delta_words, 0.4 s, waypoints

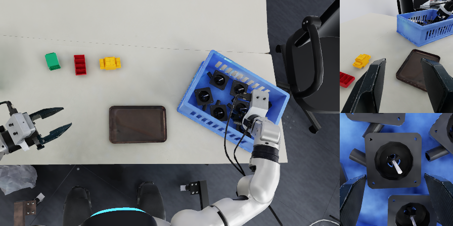R 387 815 180, 7 91 41, 98 0 -17, 63. L -130 680 126, 86 14 49, 50 -1 -87, 39. Camera 860, 18 96 21, 98 -18 0

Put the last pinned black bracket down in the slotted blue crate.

R left 8 up 57 away 3 tipaway 2 ccw 4 tipleft 1 close 1 L right 0 open 1
